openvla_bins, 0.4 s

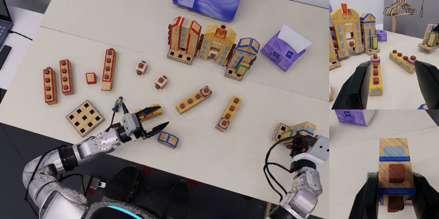R 411 84 746, 35 -61 71, 89 45 -5, 31. L -10 19 742, 90 -42 8, 43 85 -30, 49. Camera 857, 0 -29 -96

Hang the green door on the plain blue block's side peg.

128 131 138 128 130 128 0 128 128 128 128 128 128 153
